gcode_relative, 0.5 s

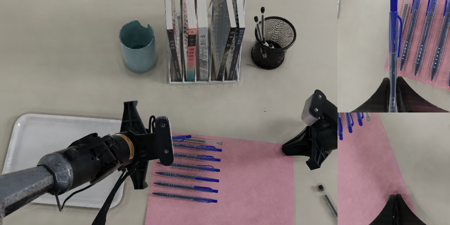R 288 -240 14, -5 70 -72, 80 -40 -45, 0. L 288 52 63, 44 -34 -83, -90 -12 -42, 7. Camera 3 -4 853, 40 2 -92, 1 -100 -2

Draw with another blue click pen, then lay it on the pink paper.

T1 G91 G1 X0.0 Y0.0 Z-0.6
T2 G91 G1 X-0.5 Y-0.5 Z-0.7 A0.1 B0.0 C-0.2 S0.0
